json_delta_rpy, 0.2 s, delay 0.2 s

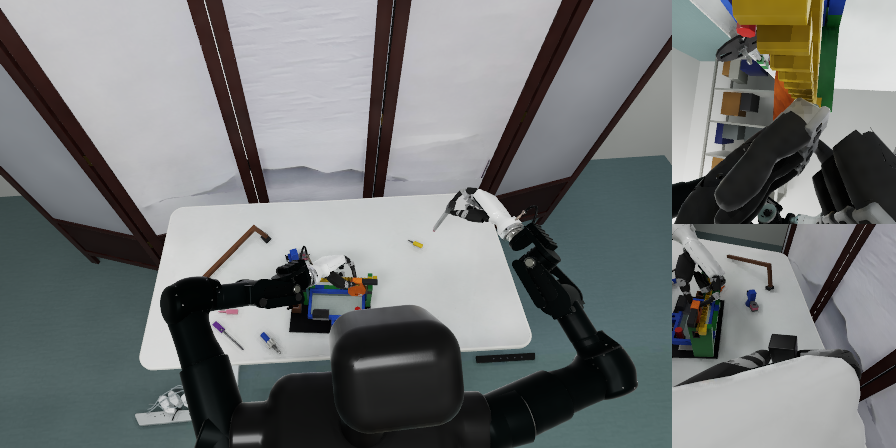R 516 -282 349, 32 81 -49, 94 -20 27, 22, tips -18 140 185, -14 179 189, -25 143 149, -46 148 144, -68 151 138. L 407 -26 161, -26 -83 -49, 96 -24 -11, 16, tips 45 121 189, 45 179 194, 49 130 148, 69 134 140, 89 138 129. Camera -104 41 1182, 57 -2 -82, -4 -100 -1

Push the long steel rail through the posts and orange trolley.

{"right": {"position": {"x": -6.8, "y": -17.2, "z": -14.1}, "rotation": {"roll": 9.8, "pitch": 6.7, "yaw": -2.6}, "grip": 0.00}, "left": {"grip": 0.00}}
